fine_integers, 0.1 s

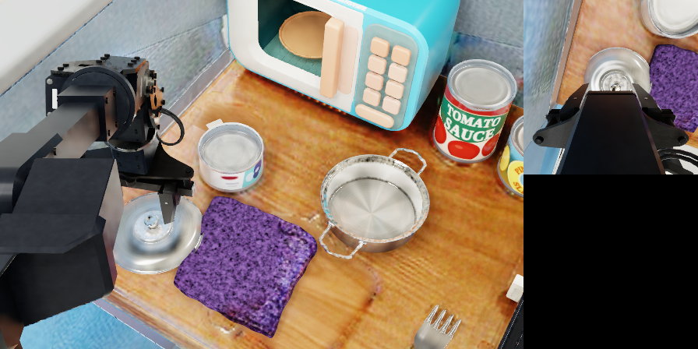R 252 189 46, -1 0 -100, 44 -90 -1, 46. Camera -8 -140 598, 50 37 -78, 60 -80 0
25179,18882,4558,-30534,-7113,158,4618

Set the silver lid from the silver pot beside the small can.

25769,18140,8371,-30451,-7016,-403,5560
